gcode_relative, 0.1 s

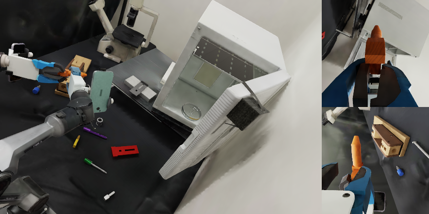R 339 -59 268, 62 64 -45, -32 -32 -89, 44. L 337 -19 254, 60 -80 4, 35 30 89, 15. Camera -174 -509 867, 74 13 -66, 47 -80 37

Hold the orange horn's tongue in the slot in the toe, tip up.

T1 G91 G1 X5.9 Y4.2 Z-3.1 A0.4 B-0.2 C0.3 S44.8
T2 G91 G1 X0.0 Y0.0 Z0.0 A0.0 B0.0 C0.0 S0.0
